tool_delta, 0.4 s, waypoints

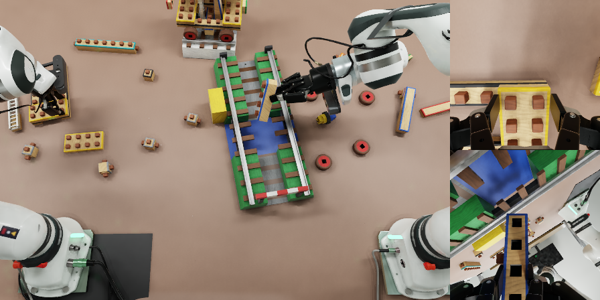R 136 854 493, -92 35 -15, -6 -52 -85, 32. L -567 994 537, 4 100 -3, 23 -3 -97, 63. Camera 1035, -1 94 35, 100 1 0

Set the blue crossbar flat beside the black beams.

R475479523503491501468 L520503470497505500492
